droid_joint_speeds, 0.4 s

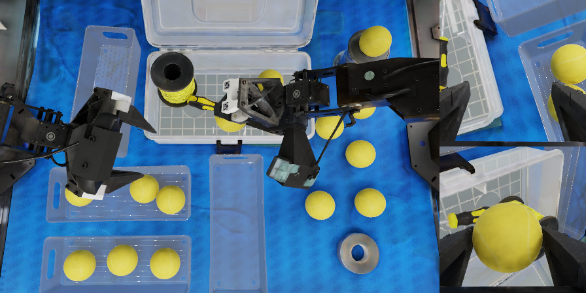R joints -2 1 30 -5 18 -86, 27 -11 146, 6 66 -75, 2 75 66, 52. L joints -9 -23 51 11 22 2, -39 129 156, -3 -66 -75, -94 28 -20, 62. Camera -137 10 678, 20 0 -98, 1 -100 0

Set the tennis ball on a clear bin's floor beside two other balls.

[0.09, 0.03, -0.18, 0.28, -0.09, -0.22, 0.25, 0.26, 0.45, -0.43, -0.43, -0.30, -0.12, 0.00]
